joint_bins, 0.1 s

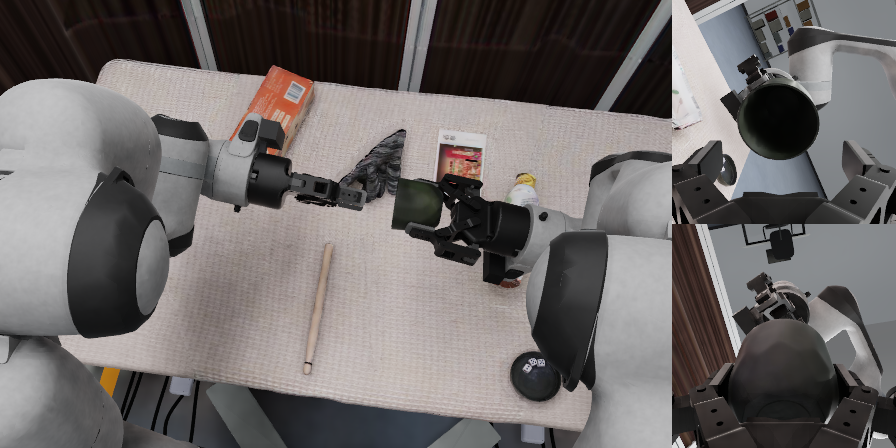R joints 18 22 -24 -138 91 70 -13, 430 -29 246, -3 99 17, -98 -6 18, 68. L joints -6 7 14 -144 -83 89 39, 418 51 253, 1 -100 -8, -38 -7 92, 85. Camera -3 -6 1059, 42 9 -90, 21 -98 0

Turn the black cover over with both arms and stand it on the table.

128 128 128 128 128 128 128 83 128 129 127 127 125 127 128 255
